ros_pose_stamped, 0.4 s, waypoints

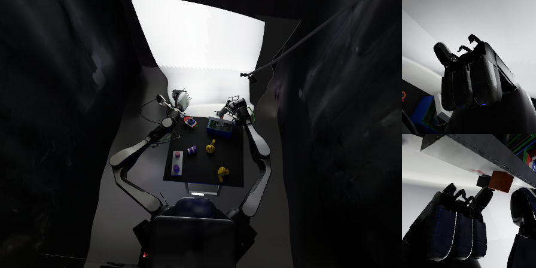R 624 -107 170, 9 83 -55, -79 40 46, 26, tips 40 97 67, 43 46 72, 23 74 5, 38 72 -10, 49 71 -26. L 632 185 302, 58 30 -76, 70 -66 27, 46, tips 33 -108 76, 34 -36 78, 17 -76 7, 31 -76 -4, 42 -80 -24. Camera -171 -5 1272, 51 2 -86, 4 -100 0
right_pose: {position: {x: 0.6237, y: -0.1068, z: 0.1700}, orientation: {x: -0.370, y: 0.800, z: 0.404, w: 0.244}}
right_gripper: {position: 0.0258}
right_thumb: {thumb_x: 0.0403, thumb_y: 0.0973, thumb_z: 0.0670}
right_index: {index_x: 0.0430, index_y: 0.0458, index_z: 0.0724}
right_middle: {middle_x: 0.0230, middle_y: 0.0743, middle_z: 0.0045}
right_ring: {ring_x: 0.0381, ring_y: 0.0718, ring_z: -0.0095}
right_little: {little_x: 0.0495, little_y: 0.0705, little_z: -0.0260}
left_pose: {position: {x: 0.6315, y: 0.1847, z: 0.3016}, orientation: {x: -0.844, y: -0.410, z: -0.347, w: 0.009}}
left_gripper: {position: 0.0461}
left_thumb: {thumb_x: 0.0326, thumb_y: -0.1082, thumb_z: 0.0758}
left_index: {index_x: 0.0338, index_y: -0.0365, index_z: 0.0781}
left_middle: {middle_x: 0.0172, middle_y: -0.0764, middle_z: 0.0074}
left_ring: {ring_x: 0.0310, ring_y: -0.0756, ring_z: -0.0037}
left_little: {little_x: 0.0423, little_y: -0.0795, little_z: -0.0242}

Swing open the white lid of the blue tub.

right_pose: {position: {x: 0.6192, y: -0.1117, z: 0.1630}, orientation: {x: -0.368, y: 0.807, z: 0.399, w: 0.234}}
right_gripper: {position: 0.0344}
right_thumb: {thumb_x: 0.0403, thumb_y: 0.0976, thumb_z: 0.0671}
right_index: {index_x: 0.0430, index_y: 0.0453, index_z: 0.0725}
left_pose: {position: {x: 0.6315, y: 0.1849, z: 0.3013}, orientation: {x: -0.843, y: -0.410, z: -0.347, w: 0.009}}
left_gripper: {position: 0.0518}
left_thumb: {thumb_x: 0.0326, thumb_y: -0.1080, thumb_z: 0.0757}
left_index: {index_x: 0.0338, index_y: -0.0368, index_z: 0.0780}
